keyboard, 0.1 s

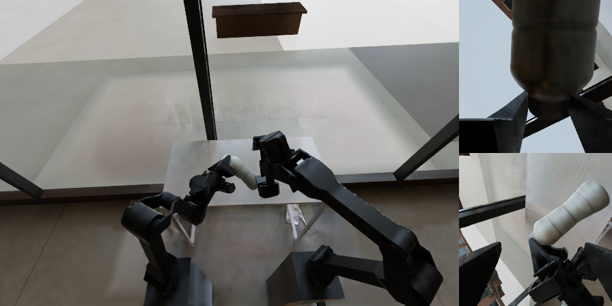R 71 543 392, -34 68 65, 10 72 -69, 86. L -33 626 474, 45 -5 89, -50 81 30, 34. Camera 845, -2 78 63, 100 3 0

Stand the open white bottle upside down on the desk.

R> a5 f2 s1 L> a6 w1 k1 q1 l2 x10
